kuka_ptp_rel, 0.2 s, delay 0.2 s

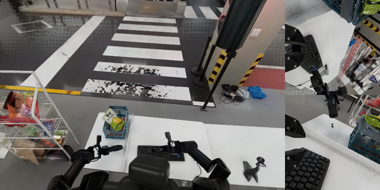R joints -39 -44 59 -87 -86 45 19, 399 -28 137, 6 85 -53, 46 -50 -74, 23. L joints 1 53 -16 -88 65 28 -47, 403 231 147, 40 -86 -33, -53 -51 68, 15. Camera -101 31 1332, 69 3 -72, 6 -100 2

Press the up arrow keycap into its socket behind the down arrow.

R: PTP_REL {A1 0.35, A2 2.57, A3 0.65, A4 1.61, A5 1.94, A6 -2.76, A7 4.65}
R: GRIP(24.2)
L: PTP_REL {A1 0.73, A2 -2.95, A3 1.87, A4 0.22, A5 0.06, A6 0.20, A7 -2.86}
L: GRIP(0.0)
